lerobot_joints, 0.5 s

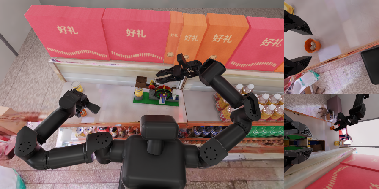R joints -96 -52 75 -101 -71 36 50, 476 -12 260, 2 87 -49, 100 -2 -1, 36. L joints -75 108 -77 -131 -14 6 -82, 303 490 52, 9 25 -96, -94 35 0, 65. Camera -167 46 1088, 53 3 -85, 8 -100 1
{"right_j1.pos": -96.4, "right_j2.pos": -52.2, "right_j3.pos": 74.8, "right_j4.pos": -100.9, "right_j5.pos": -71.2, "right_j6.pos": 35.8, "right_j7.pos": 50.3, "right_grip.pos": 35, "left_j1.pos": -74.6, "left_j2.pos": 107.6, "left_j3.pos": -77.0, "left_j4.pos": -130.6, "left_j5.pos": -14.1, "left_j6.pos": 5.7, "left_j7.pos": -81.7, "left_grip.pos": 63}

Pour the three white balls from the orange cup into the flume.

{"right_j1.pos": -96.4, "right_j2.pos": -52.2, "right_j3.pos": 74.8, "right_j4.pos": -100.9, "right_j5.pos": -71.2, "right_j6.pos": 35.8, "right_j7.pos": 50.3, "right_grip.pos": 36, "left_j1.pos": -73.8, "left_j2.pos": 107.1, "left_j3.pos": -78.2, "left_j4.pos": -129.7, "left_j5.pos": -15.1, "left_j6.pos": 5.7, "left_j7.pos": -80.2, "left_grip.pos": 63}
